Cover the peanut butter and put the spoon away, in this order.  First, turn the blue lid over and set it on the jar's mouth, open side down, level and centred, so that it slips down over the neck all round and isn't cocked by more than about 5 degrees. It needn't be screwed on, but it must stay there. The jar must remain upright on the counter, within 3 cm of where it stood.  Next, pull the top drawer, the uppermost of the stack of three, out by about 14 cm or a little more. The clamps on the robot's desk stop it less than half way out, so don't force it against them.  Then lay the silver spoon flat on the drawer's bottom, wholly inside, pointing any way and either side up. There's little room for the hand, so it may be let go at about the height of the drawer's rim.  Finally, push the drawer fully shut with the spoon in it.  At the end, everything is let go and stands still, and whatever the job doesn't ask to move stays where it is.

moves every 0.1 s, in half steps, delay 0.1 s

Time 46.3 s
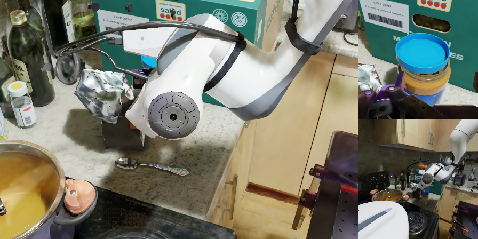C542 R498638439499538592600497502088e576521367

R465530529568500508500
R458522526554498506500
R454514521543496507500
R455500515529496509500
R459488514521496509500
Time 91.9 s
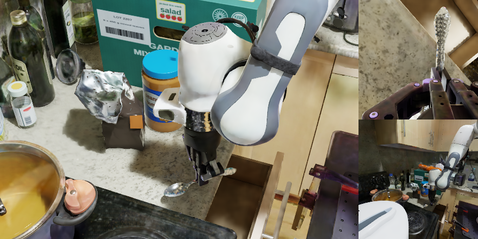C542 R515682399503600499545498411008e575523377

R555480509503442509493
R555480509503442507493
R555480509503442507493
R553478508503442507493
R553478510503444509493
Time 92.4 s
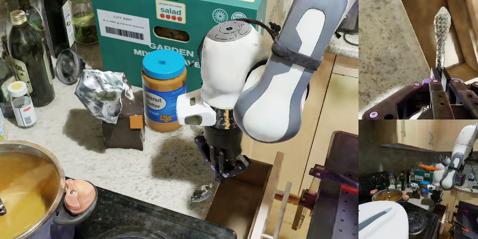C542 R525682401503600498573496432008e580521379

R553480510503444509493
R551494510503450509493
R547508509503456509493
R537534508503468507493
R529556509503478507493
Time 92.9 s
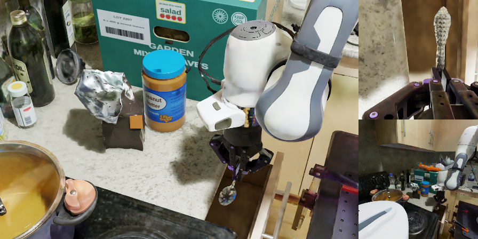C542 R534684403503600498590497457008e582521381

R519556507501488506493
R508562503501494504493
R498556500501496504493
R490550502503498505493
R487538504503498505493
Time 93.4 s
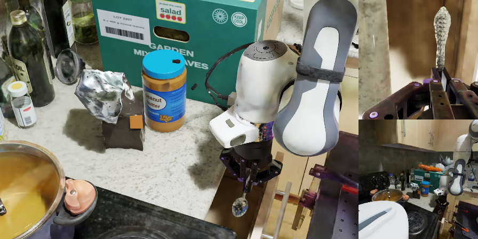C542 R539694404502600498593497463008e574527387

R487532506503500505493
R487526506503500507493
R485520506503500507493
R487518506503500507493
R487516506503500505493
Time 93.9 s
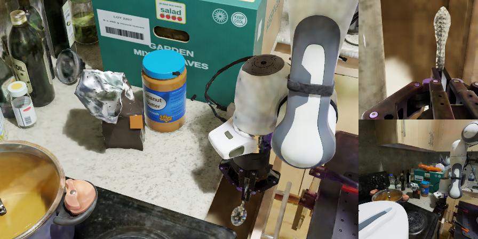C542 R539701404502600498593497463008e567533390

R487510506503500505493
R487508504503500505493
R487508504503500507493
R487504504503500507493
R489500504503498505493
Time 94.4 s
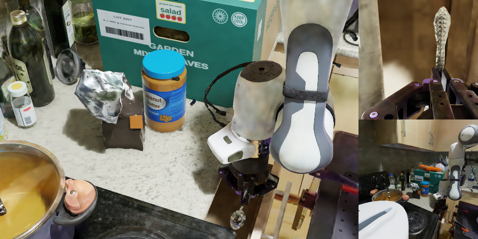C542 R539704404502600498593497463008e564535392

R489496506503498505493
R487494506505500505493
R489492506505500505493
R489492504503500507493
R490492502503500507493
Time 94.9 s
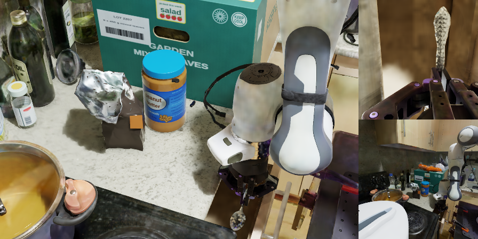C542 R539705404503600498593497463008e563536392

R489492504503500507493
R489492504503500507493
R489490504503500505493
R489490504503500505493
R489490504503500505493
R491490505503500505493
R491490505503500505514
R491490503503500505514
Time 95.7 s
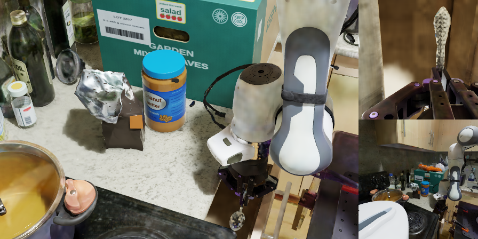C542 R539705404502600498593497463008e563537392

R491490503503500505513
R491490503503500505500
R491490503503500505500
R491490503503500505500
R491492503
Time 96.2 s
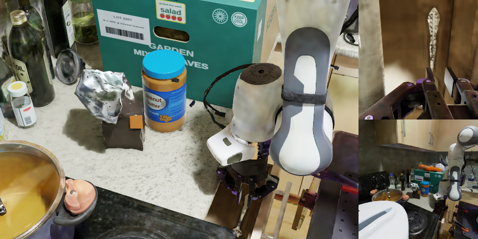C542 R539705404502600499593498463022e563537392

R496492501
R498494500
R500494500
R502494500
R502494500
R502494500
R502494500
R502494500
R502494498
R502494498
R502494498
R502494498
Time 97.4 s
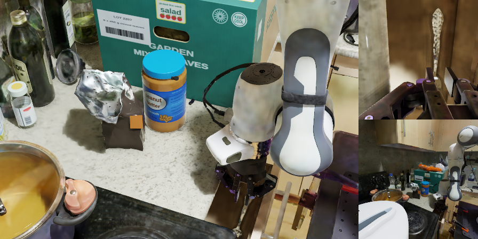C542 R538705405500600500593500463022e563536391

R502494498
R502494498
R502494498
R500496498
hold
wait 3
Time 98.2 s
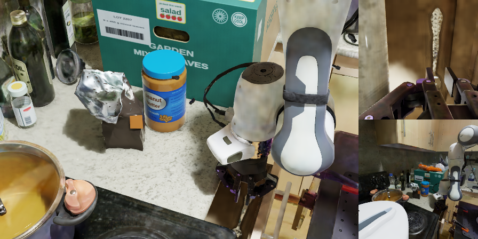C542 R538704404500600500593500463022e564535390

R502480498
R502460498
R509432493500508498500
R516410486501516496500
R534424475502546490495
R548442465504574486495
R561466459505596481493
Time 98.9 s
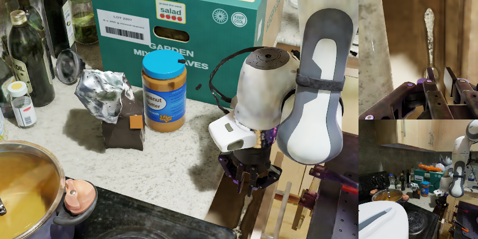C542 R539694403501600501587500451018e571528385

R562482451505604479500
R560490453505608479493
R559494457505612479500
R561494461505612479493
R560492463507614479500
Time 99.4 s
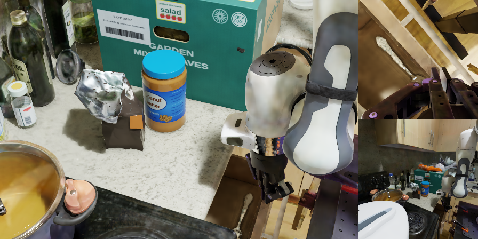C542 R550691395513599500537495407009e574523374

R556494462507610479492
R553498462505606481500
R541518468502582484500
R530540474502558488500
R519566483499534492500
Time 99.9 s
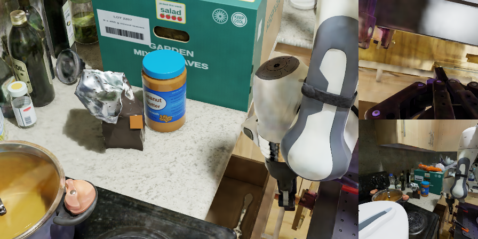C542 R560692389522597494474499403001e574522371

R513588492499518494500
R508598499499510494500e386592559
R504602503497506495500e389600564
R498588500
R496574499
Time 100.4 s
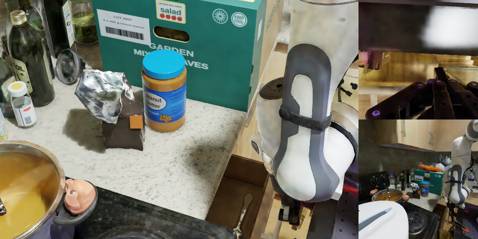C542 R563702387523597492463501407001e563530376

R494552497
R492536497
R490524496
R491518495
R493516495
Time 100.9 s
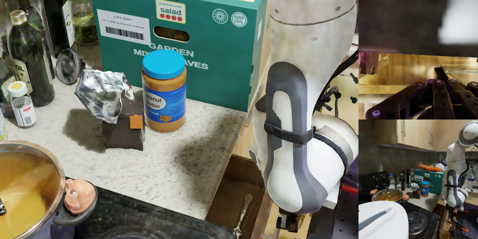C542 R564708387524597492463501407001e556537379

R495516495
R495516495
R495516495
R494516497
R496512499
R498508500
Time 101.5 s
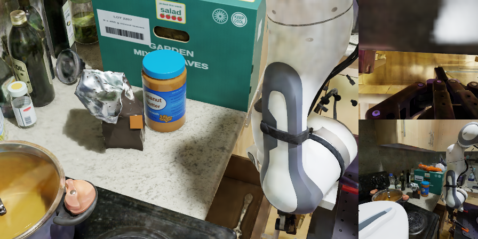C542 R563709387524597491463500407001e556538381

R498504500
hold
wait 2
R494500501502500502500
R488500502
R470500510505500509500
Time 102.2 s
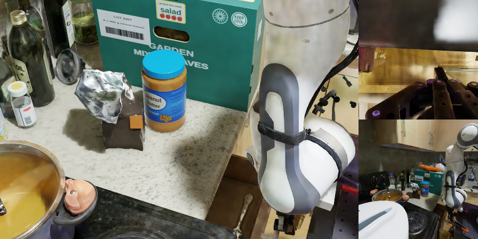C542 R562710387523597491463500407001e555539382

R455500517506500515500
R436500524509500522500
R416500534510500528500
R401498539512500530500
R390498544513500532500
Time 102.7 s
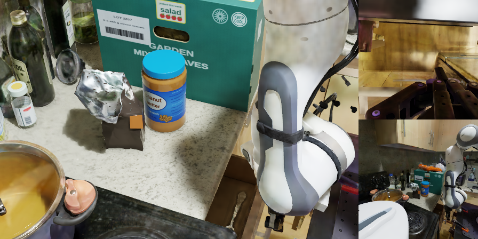C542 R555710390514599495463500407001e556540385

R386498545513498534500
R384498545513498534500
R390498542511498532500
R395498540512500530500
R401498537510500528500
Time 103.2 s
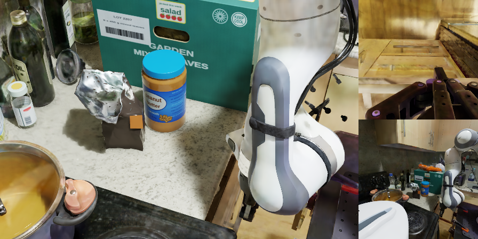C542 R539710397495600502463501407001e556543392

R406498534508500526500
R415498527507500521500
R423498525505502517500
R438498519504502513500
R449496514502500510500
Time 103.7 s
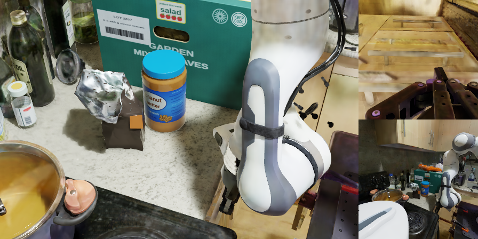C542 R527710402484599507464501407001e555547396

R462496510501500508500
R469496507501500506500
R469496507501500506500
R469496507501500506500
R482494501499500504500
R492490497498500502500
R518484487495500495500
R544478476494500489500
R555444472492500485525
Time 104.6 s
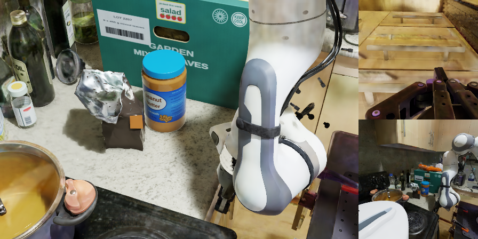C542 R525710402484598507463501407001e556546395

R563412469491500482525
R559372475493502483540
R552344478494500485540
R546342477496500487540
R543350472496500489540
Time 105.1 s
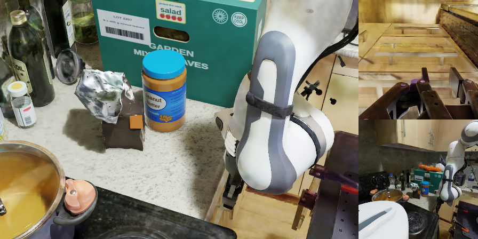C542 R531697401491600504463500407038e565533386

R540382466495500493540
R537414459493502495536e625434436
R535448459492502497527
R534474465492502497517
R531490470493502495508
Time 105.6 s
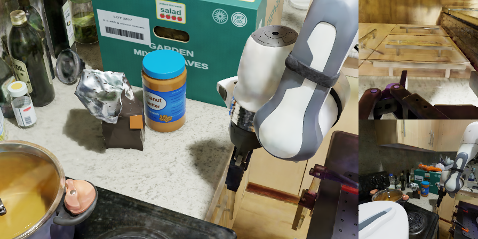C542 R532680401493600505464502407084e582519369

R528496474493502495500
R524496475493502495500
R522496477493502495500
R520496477495502495500
R520494477495502495500
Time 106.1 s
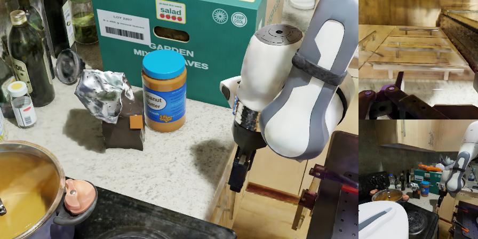C542 R534679400493600505464502407088e584518369

R520494477494502497500
R520496477492502497500
R520496477492502497500
R520496477492502497500
R519494479494500497500
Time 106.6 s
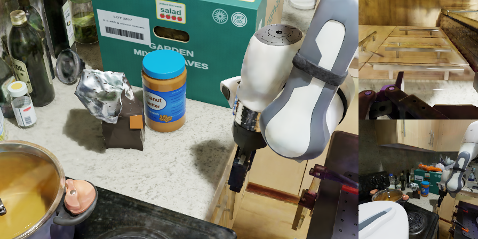C542 R534679400493600505463502407088e584518369

R519494479494500497500
R519494479495500495500
R519494479495500495500
R519494479494500497500
R520496477492502497500
